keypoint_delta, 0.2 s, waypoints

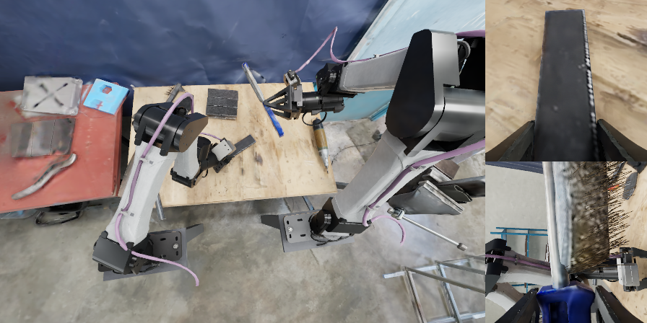R 104 463 304, -97 24 3, 24 95 18, 38. L -16 727 241, 64 62 46, 58 0 -81, 42. Camera 741, 6 96 27, 100 -6 0

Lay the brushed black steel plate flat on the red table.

R500499500509538507491466493 L500495505475500534525500466
